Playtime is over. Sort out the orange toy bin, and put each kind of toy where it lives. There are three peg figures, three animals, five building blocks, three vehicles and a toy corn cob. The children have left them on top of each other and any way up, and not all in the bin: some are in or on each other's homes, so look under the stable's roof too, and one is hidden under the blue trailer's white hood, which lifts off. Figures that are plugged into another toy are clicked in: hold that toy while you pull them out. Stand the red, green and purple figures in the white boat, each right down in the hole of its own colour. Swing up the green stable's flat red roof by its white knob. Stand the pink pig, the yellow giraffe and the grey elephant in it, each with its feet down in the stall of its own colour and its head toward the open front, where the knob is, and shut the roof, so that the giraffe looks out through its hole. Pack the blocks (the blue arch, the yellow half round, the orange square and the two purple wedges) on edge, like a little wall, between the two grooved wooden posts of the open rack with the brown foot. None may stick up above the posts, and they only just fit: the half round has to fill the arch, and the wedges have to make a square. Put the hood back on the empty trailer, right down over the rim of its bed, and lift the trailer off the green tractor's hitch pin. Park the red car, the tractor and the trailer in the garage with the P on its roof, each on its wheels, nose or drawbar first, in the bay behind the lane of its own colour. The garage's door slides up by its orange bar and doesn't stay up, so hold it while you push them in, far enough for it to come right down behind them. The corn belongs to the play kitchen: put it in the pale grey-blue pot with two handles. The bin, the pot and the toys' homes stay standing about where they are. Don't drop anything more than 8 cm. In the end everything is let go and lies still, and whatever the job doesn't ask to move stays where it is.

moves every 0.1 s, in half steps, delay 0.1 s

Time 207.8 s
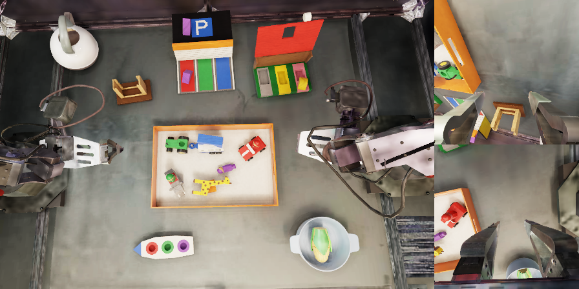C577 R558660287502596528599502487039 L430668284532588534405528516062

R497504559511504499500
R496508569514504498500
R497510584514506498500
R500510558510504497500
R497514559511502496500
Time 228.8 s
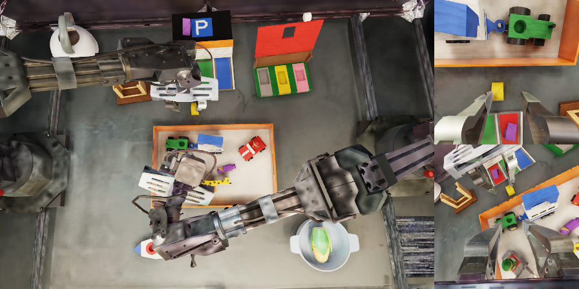C577 R479664283500556583592533478033 L478676312499600499400499502038

L516478518
L513476518
L515476517499498494500
L516476515
L514476514
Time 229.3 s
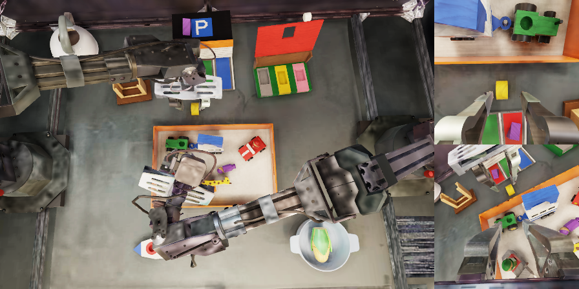C577 R479664283500556583592533478033 L480676313498600498400499503038

L512474514502496494500
L510476513502496494500
L509476515502498494500
L509474515501498493500
L507474513501496493500
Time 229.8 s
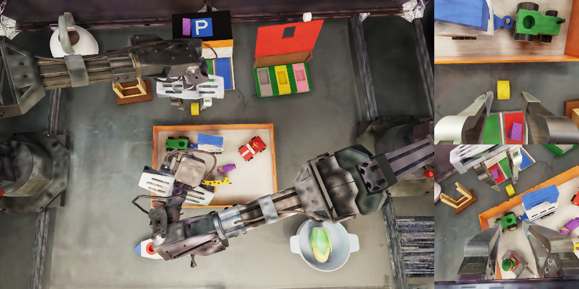C577 R479664283500556583592533478033 L480676313498600497400498502038

L505476509502498494500
L505480507502500494500
L505484504
L504488501
L502494501
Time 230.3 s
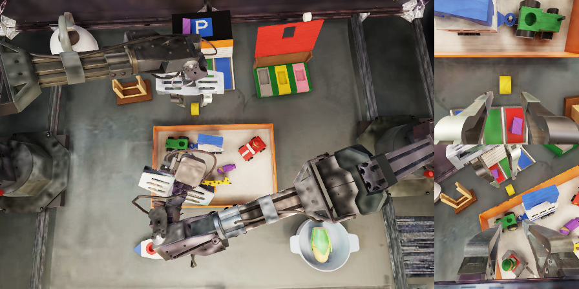C577 R479664283500556583592533478033 L481674314500600498400500501038

hold
hold
hold
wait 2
L496508499
L493516499
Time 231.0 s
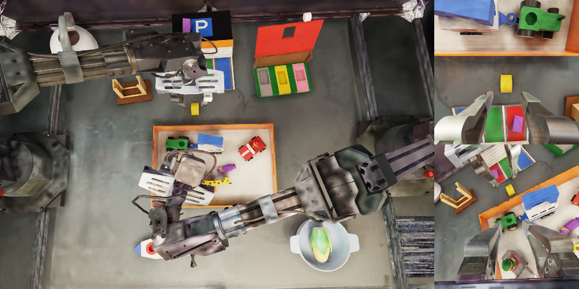C577 R479664283500556583592533478033 L481673315501600498400501502038

L491514498
L490520497
L491522498
L490526497
L490528497
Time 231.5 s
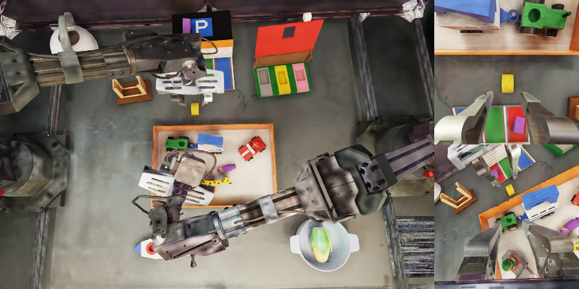C577 R479664283500556583592533478033 L482675315503600499400503502038

L488530496
L488532496
L488532496
L487534494
L487536494498500506500
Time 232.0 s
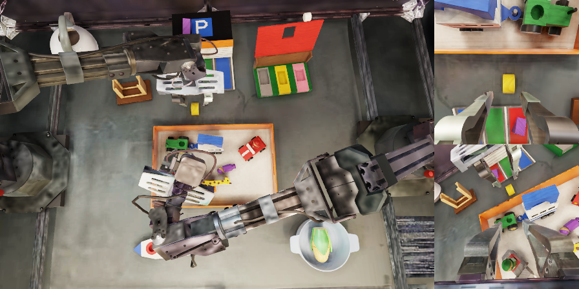C577 R479664283500556583592533478033 L482676316504600499400504502038

L487536494498500506500
L487534494498500506500
L487536494497500508500
L485536493497500508500
L487534494498500506500
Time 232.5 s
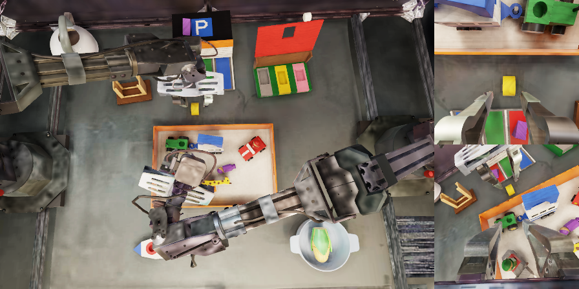C577 R479664283500556583592533478033 L482678316505600500400505502038

L488534496498500506500
L490534497497500508500
L490532497497500508500
L491526495498500506500
L492520497
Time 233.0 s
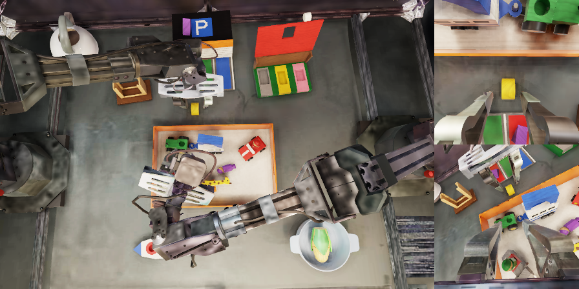C577 R479664283500556583592533478033 L482681316504600499400504502038

L491520495498500506500
L491520495498500506500
L492520497
L492516497
L495510496499500504472
L497508498500498503472
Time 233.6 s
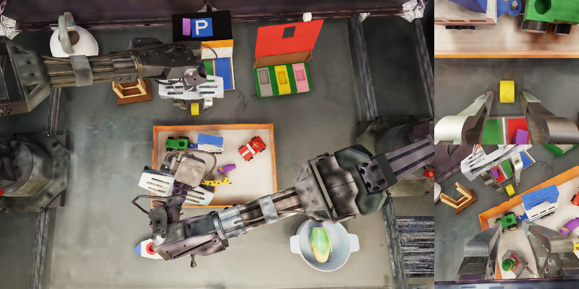C577 R479664283500556583592533478033 L481683315502600499400502502032

L498502499500500500484
L500502497500500500491
L500500497500500500491
L500500497500500500491
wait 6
L502496501
L504490501
L496482502498506499490
L490472503498512499490
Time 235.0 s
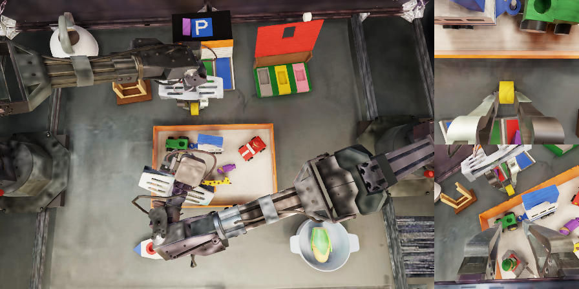C577 R479664283500556583592533478033 L481683315502600499400502502019

L483468502498520496490
L476468504498526493490
L477472507498524493490
L478474508499524492490
L474474507497526490490
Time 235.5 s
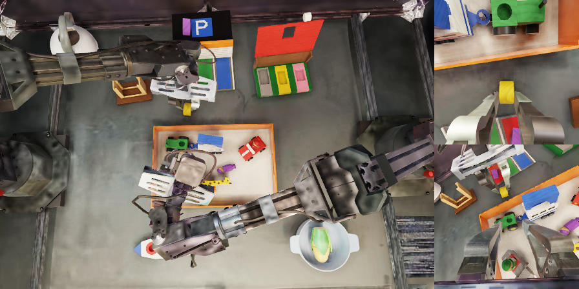C577 R479664283500556583592533478033 L476681314502600496402503519019

L475476506497526490490
L474476507497528490490
L473478504498528493490
L475478506498526493490
L473480504498528493490
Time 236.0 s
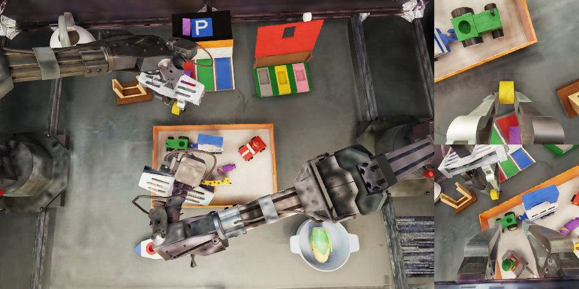C577 R479664283500556583592533478033 L468678314504600492409507540019

L472478506497530490490
L475480506497528490490
L473480504497526490490
L473480504496528492490
L475482503498526493490
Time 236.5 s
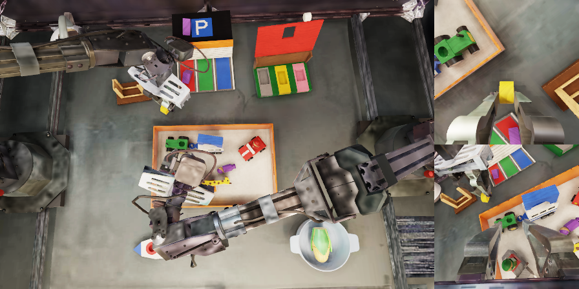C577 R479664283500556583592533478033 L461676314506599488421512560019

L473482504498526493490
L472480503496528492490
L472482503496528492490
L470482502496528492490
L470482502496528492490
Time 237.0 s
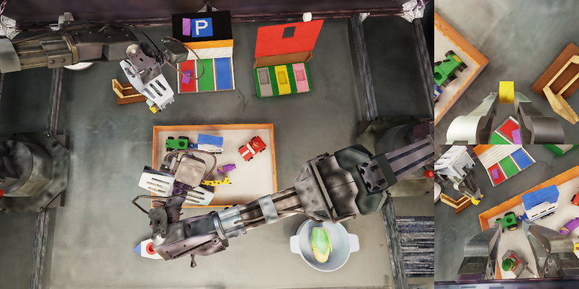C577 R479664283500556583592533478033 L454674314507598484437517576019

L473482502498526493490
L473482502497526495490
L472484500495528493490
L472484500495528493490
L470484502496526492490
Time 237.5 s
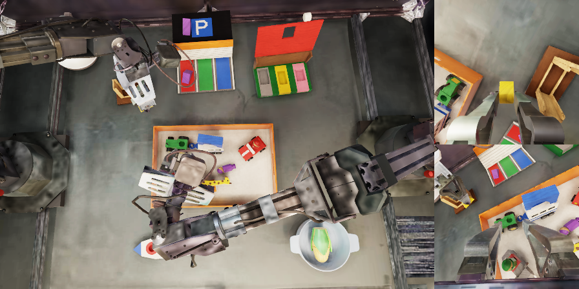C577 R479664283500556583592533478033 L447672314506598479457521588019

L470484502496528492490
L472484500496528492490
L472488503497526495490
L471492505497524495490
L472492506497520495490
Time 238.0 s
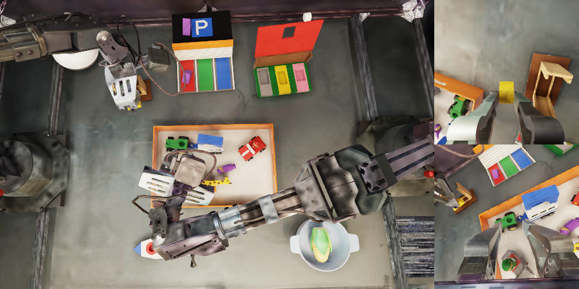C577 R479664283500556583592533478033 L440670314504597476478525594019

L479500514497514495490
L485506519498508496490
L488512524497506498490
L492512519
L497512520
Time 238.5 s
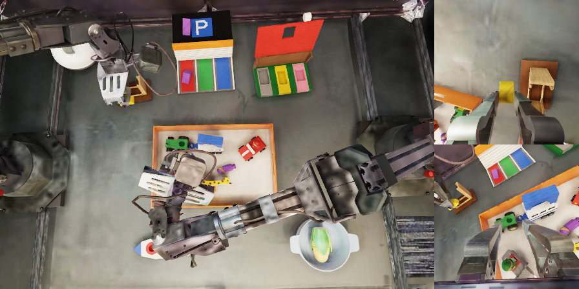C577 R479664283500556583592533478033 L435671317504596474488526596019

L501512521
L504512527
L506510528
L507508526
L507506526
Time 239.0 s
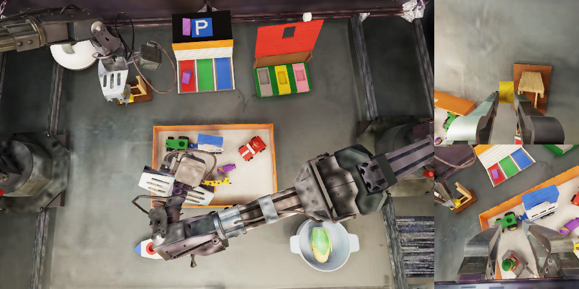C577 R479664283500556583592533478033 L434674320503596473488528595019

L508506525
L507504523
L507504521
L507504521
L507502521
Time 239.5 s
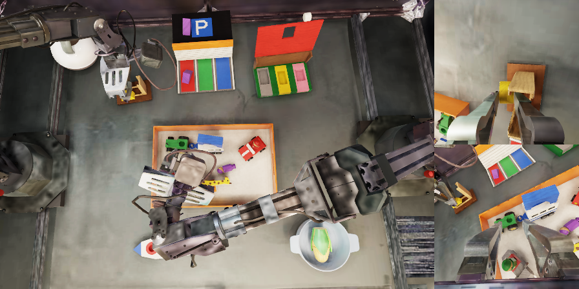C577 R479664283500556583592533478033 L434675322503596473488528595019

L507504521
L505504522
L507504521
L507502521
L507502521
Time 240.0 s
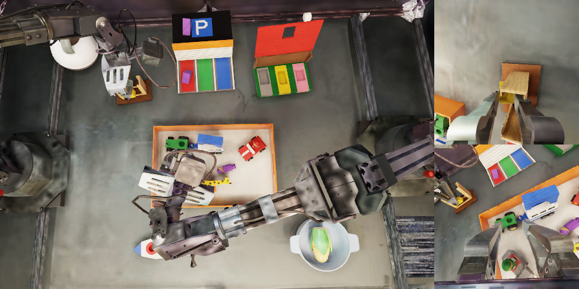C577 R479664283500556583592533478033 L434677324503596473488528595019

L507502521
L507502521
L509502520
L509500520
L509498517
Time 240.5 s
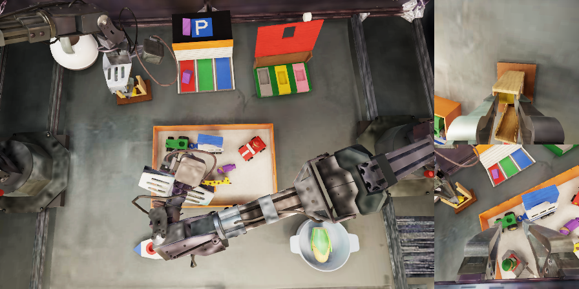C577 R479664283500556583592533478033 L434678326503596473488528595019

L507498513
L507498511
L506498512
L506496512
L504498508
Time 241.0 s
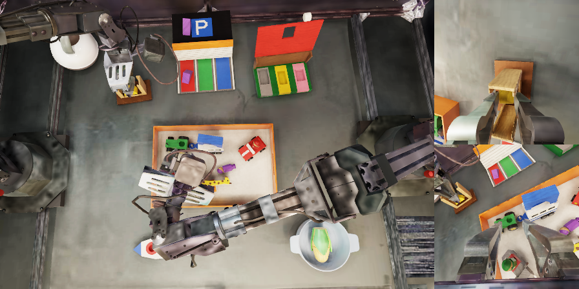C577 R479664283500556583592533478033 L435678327503596473488527596019

L503498502
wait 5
L502498501501500498490
L503498502
L506498502502500497490
L503498502
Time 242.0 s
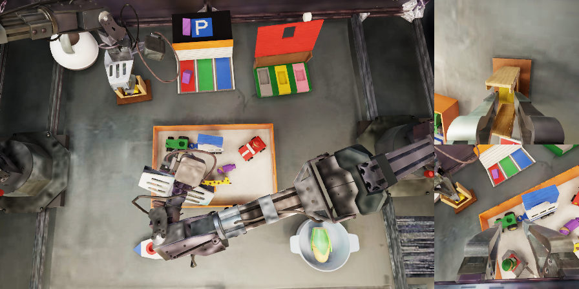C577 R479664283500556583592533478033 L436677328505596473489527595019

L503498502
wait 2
L502500501
L500504500499500502490
L500508497
L498510496496500502490
L500510497
L498508496
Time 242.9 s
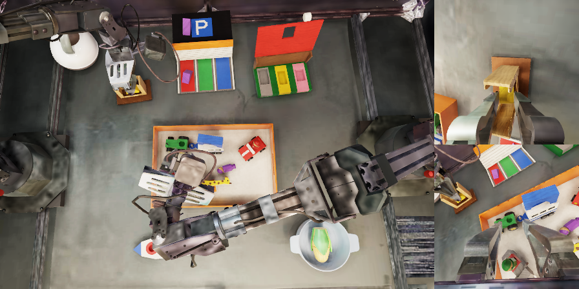C577 R479664283500556583592533478033 L436678328505596473489527596019

L497506498
L497506498
L497506500
L496508502
L496508505
L498506503
L499504502
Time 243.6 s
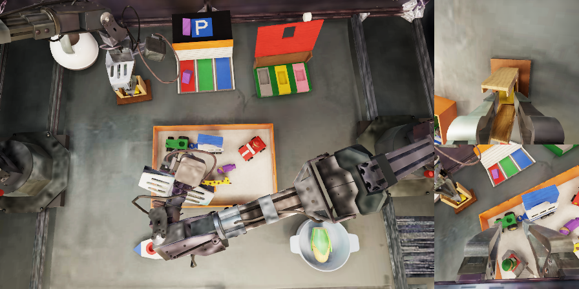C577 R479664283500556583592533478033 L435679328505596472489528595019

L500504500506500502490
L499504494510500503490
L500504490515500504490
L500502487518500504490
L499500489519502505490
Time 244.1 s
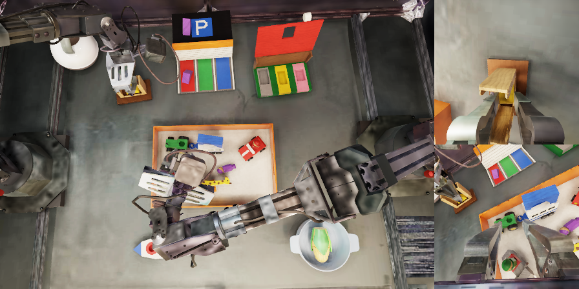C577 R479664283500556583592533478033 L435680329504598478488522597019

L497502490519502505490
L498502493519502505490
L499502494519502505490
L498504496518502504490
L498506499513502503490
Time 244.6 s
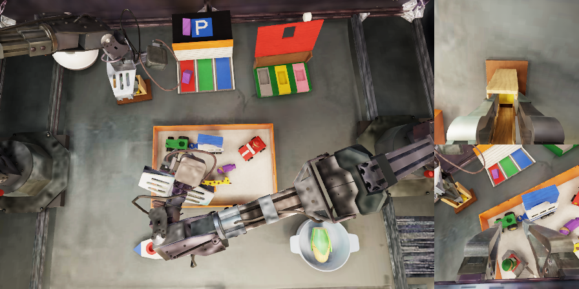C577 R479664283500556583592533478033 L435681329501600492487508599019

L500504500509502502490
L497504500
L495504496
L497502495
L497502495
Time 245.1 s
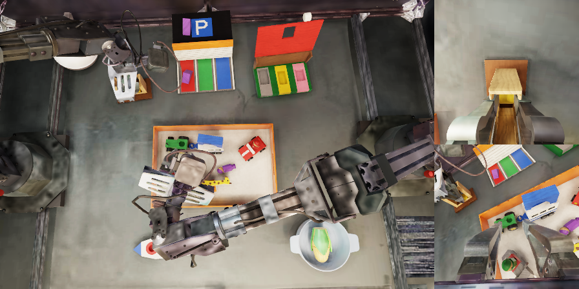C577 R479664283500556583592533478033 L436681329500600497488503599019

L497504495
L497504495
L497504495
L497504495
L498502496
hold
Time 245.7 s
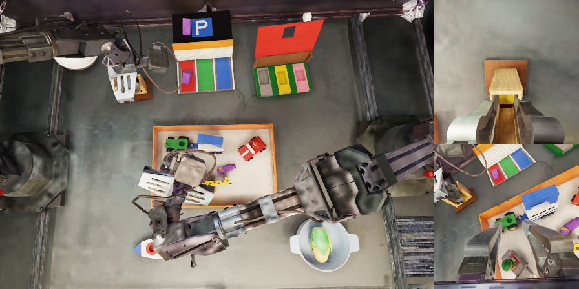C577 R479664283500556583592533478033 L436681329500600498488502599019

L500502497
L498502496
hold
L500502497
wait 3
L498502499500500500514
L498500499500500500514
L500502497500498500510
L505498504
L505498504
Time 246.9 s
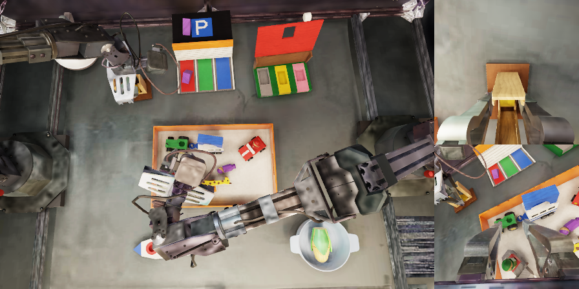C577 R479664283500556583592533478033 L435682329499600497488503599031

L505498504
L505498504
R504498501500498500500 L506492505
R512498497500496500500 L508488506
R515492494499492502500 L508476506
R514478488498488506500 L508466506
R513476487499488504500 L508464506
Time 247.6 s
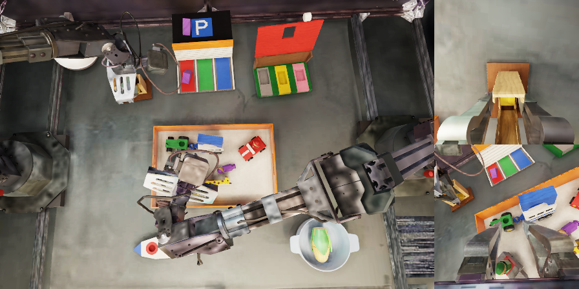C577 R481666283499555583593531481033 L435681328498600497488503599032

R514476486499490504500 L507458508
R516478487499490504500 L508456509
R516478487499488504500 L508454506
R512480489499490504500 L508460506
R516482490499490504500 L507460508
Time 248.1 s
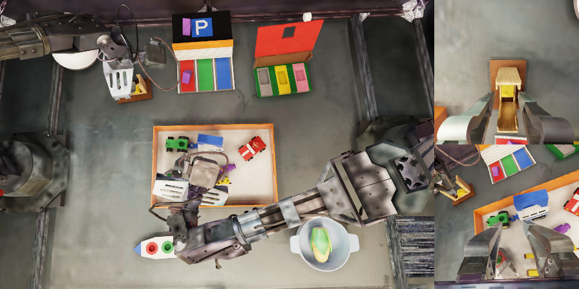C577 R485664281492556583594531488033 L435675328498600496488503599032

R519480489499488504500 L509456507
R517478488499488504500 L508458506
R521478486499486504500 L507464508
R525480484499484504500 L508472506
R520482488499486504500 L508476506
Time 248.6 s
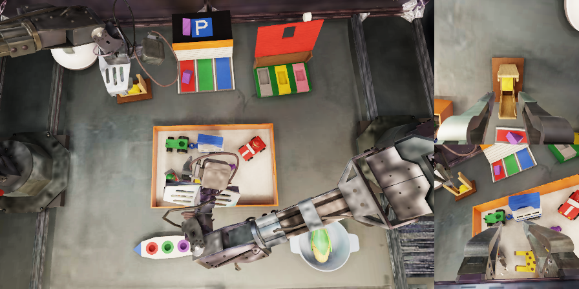C577 R489663279484556581595532497033 L435669328498600496488503599032

R518482487499486504500 L514476501501502496500
R518482484499484504500 L520476498
R517484485500486503500 L527472491502504497506
R514486486500488503500 L533470491502504497506
R512488492500492503500 L533470488502506497500
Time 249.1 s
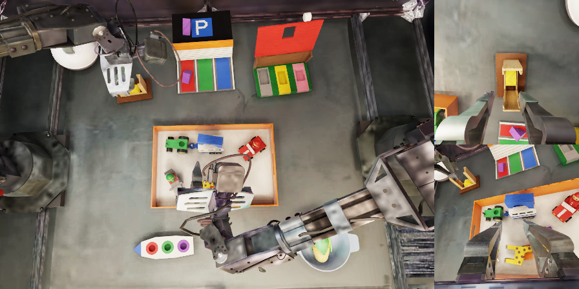C577 R493661276475556579594532507033 L437667327498600496489504599035

R511488493499494504500 L532472489502504497500
R511488493499494504500 L530472488502504497500
R509490492499492502500 L529474490
R509490492499492502500 L530474488502504497500
R509490492499494502500 L530474488
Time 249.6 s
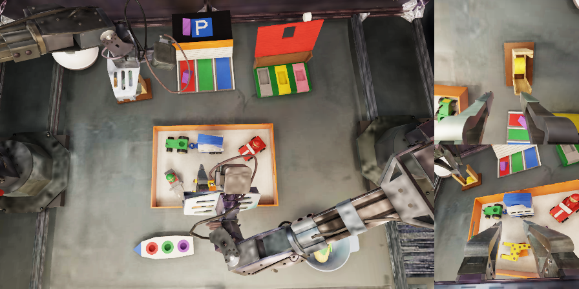C577 R495660275470556578594533512033 L443663323498600496493504600037

R511490493500494503500 L532476489502504497500
R511490493500494503500 L531478486
R509492495500494503500 L530478488501504498500
R509492495499494502500 L531478486
R508492493499494502500 L531480486501504498500
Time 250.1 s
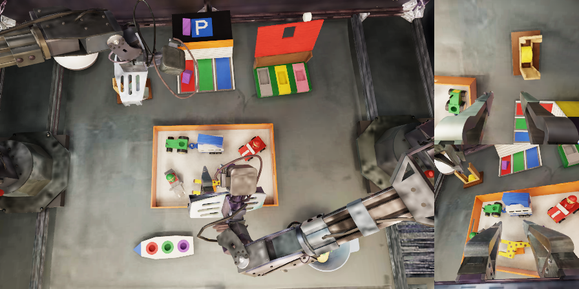C577 R496659274467556576593533516033 L448660319498600497496503600037

R508492493 L526484490
R509492495500496503500 L526484490501504498500
R509492495500494503500 L527484488
R509492495499494502500 L531484486501504498500
R509492495499494502500 L534482486
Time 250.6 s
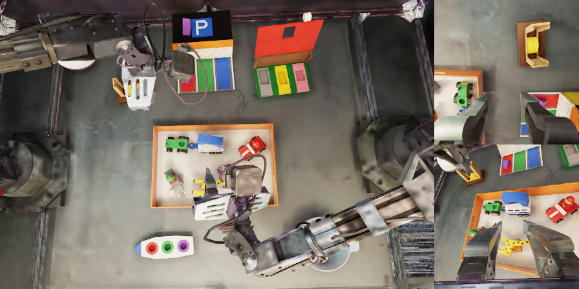C577 R498658274464556575592533520033 L453658316498600497498503600037

R511494493500494500500 L532482485501504498500
R511494493500494500500 L532484485501504498500
R511494493500494503500 L532484485501504498500
R509494495 L527486488
R508496493500494500500 L527486488501504498500
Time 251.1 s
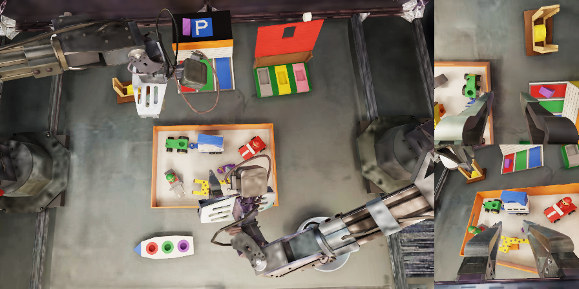C577 R499658273461556573591533523033 L459656312498600497502503600037

R509494495 L530486488
R509494495499494502500 L532486485501504498500
R511494493502492501500 L534486483501506498500
R511494493502492501500 L532488485
R511494493500494500500 L532486485500504497500
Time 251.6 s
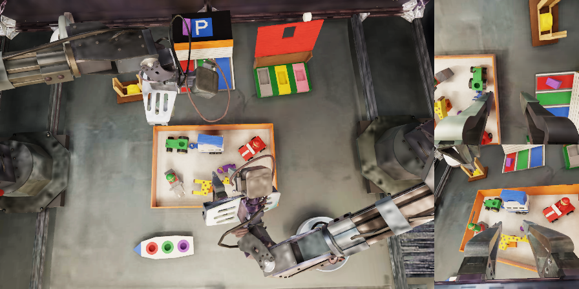C577 R501657272458556572590533527033 L465655308497600497505503600037

R511496493499494502500 L532486485500504497500
R508496496 L528488487
R508496496500494500500 L528490487502504497500
R509496495 L528492484
R511496493500494500500 L532490482501504498500
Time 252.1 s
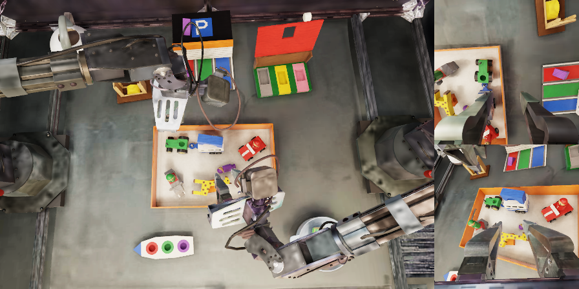C577 R502656271456556570589533530033 L470654304497600497508503600037

R512496492500494500500 L532492482500504497500
R512496492502492501500 L532490482500504497500
R512496494502492501500 L532492479500504497500
R511496493500492500500 L532490479502504497500
R507498495 L523490487
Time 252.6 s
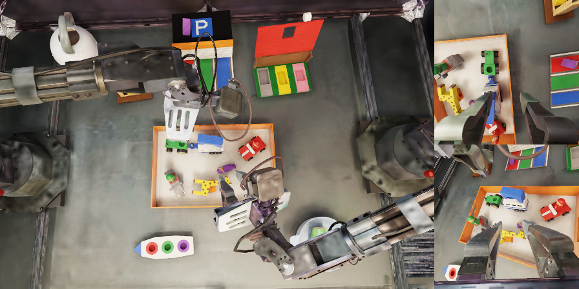C577 R504656270452555568588533534033 L475655299497600497512503599037

R508498496 L523490490501504498500
R508498496500496500500 L525490492
R509498495 L528492487501504496500
R511498493500494500500 L526492487
R509498495 L526492487
